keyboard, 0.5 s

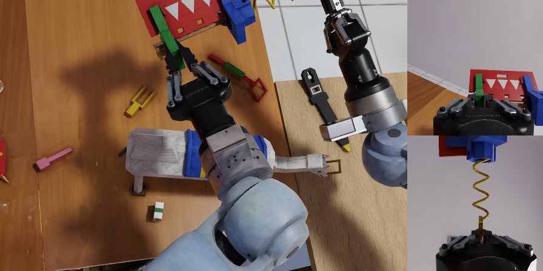R 267 559 474, -43 -31 85, -6 -93 -37, 7. L 39 592 358, -37 23 90, 88 -23 42, 14. Camera 872, 13 93 35, 99 -14 0

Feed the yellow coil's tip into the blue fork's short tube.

R> a8 f1 s3 x7 L> x14
